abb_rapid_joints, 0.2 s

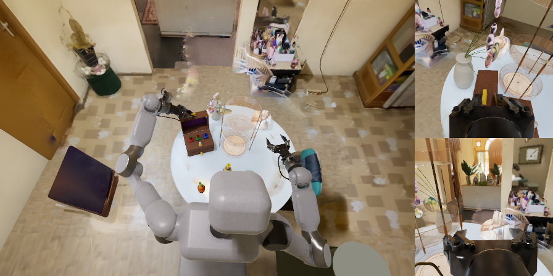R joints -77 46 50 120 47 -35 -9, 539 -318 228, 92 28 -29, 29 -96 -1, 88. L joints -10 -52 23 -54 -28 35 75, 673 161 219, 22 -74 -64, -90 -41 15, 27. Camera -93 43 1331, 48 2 -88, 5 -100 0
T_ROB_R: MoveAbsJ [-76.8,45.6,50.0,119.8,47.0,-35.2,-9.3], vmax, fine, tool0;
T_ROB_R: g_MoveTo 87.8;
T_ROB_L: MoveAbsJ [-10.2,-51.7,23.2,-54.4,-28.0,34.8,74.8], vmax, fine, tool0;
T_ROB_L: g_MoveTo 26.8;

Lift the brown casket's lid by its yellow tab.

T_ROB_L: MoveAbsJ [-14.2,-53.1,29.9,-48.7,-32.4,33.5,76.0], vmax, fine, tool0;
T_ROB_L: g_MoveTo 26.3;
